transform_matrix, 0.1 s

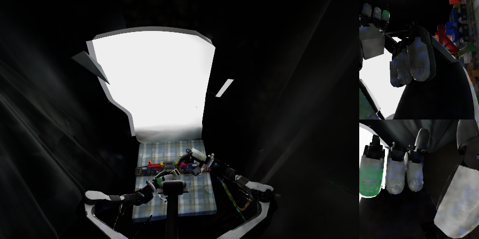R 378 -42 259, -67 69 27, -73 -53 -44, 43, tips 52 113 67, 60 45 72, 27 85 -6, 44 78 -15, 57 75 -29. L 375 5 198, 31 -46 83, 68 -50 -53, 29, tips 38 -99 72, 42 -48 78, 19 -77 4, 34 -75 -9, 48 -74 -22. Camera -47 -45 1183, 64 0 -77, -3 -100 -3
right matrix: 0.166 -0.726 -0.667 0.378 0.489 -0.527 0.695 -0.042 -0.856 -0.442 0.268 0.259; gripper: 0.043; thumb: 0.052 0.113 0.067; index: 0.060 0.045 0.072; middle: 0.027 0.085 -0.006; ring: 0.044 0.078 -0.015; little: 0.057 0.075 -0.029
left matrix: -0.661 0.685 0.307 0.375 -0.733 -0.502 -0.459 0.005 -0.160 -0.528 0.834 0.198; gripper: 0.029; thumb: 0.038 -0.099 0.072; index: 0.042 -0.048 0.078; middle: 0.019 -0.077 0.004; ring: 0.034 -0.075 -0.009; little: 0.048 -0.074 -0.022

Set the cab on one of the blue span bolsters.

right matrix: 0.178 -0.726 -0.664 0.379 0.474 -0.528 0.704 -0.045 -0.862 -0.440 0.250 0.258; gripper: 0.050; index: 0.060 0.046 0.072
left gripper: 0.014
